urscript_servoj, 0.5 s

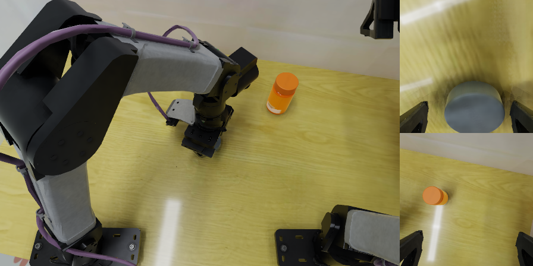R joints -13 74 90 -78 -7 -12, 277 -273 305, 49 0 -87, 1 -100 0, 82. L joints -45 109 67 -48 0 -111, 230 -1 21, -1 1 -100, 91 -41 -1, 70. Camera -53 13 600, 46 1 -89, 1 -100 0
servoj([-0.2241, 1.2865, 1.5789, -1.3588, -0.1151, -0.2021]) # right
rq_move(23) # right
servoj([-0.7835, 1.9101, 1.1716, -0.8462, 0.0040, -1.9290]) # left
rq_move(55) # left

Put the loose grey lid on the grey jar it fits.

rq_move(21) # right
servoj([-0.7858, 1.9322, 1.1982, -0.8511, 0.0055, -1.9335]) # left
